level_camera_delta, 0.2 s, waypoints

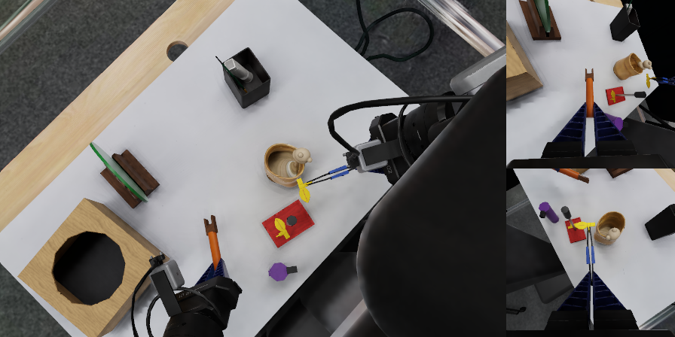R 187 885 152, -50 85 -16, -32 -1 95, 7. L -64 908 -22, 12 74 66, 83 -44 35, 15. Camera 995, 0 99 16, 100 0 0

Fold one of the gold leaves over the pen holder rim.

R488492501499521501493 L513473529487488480485
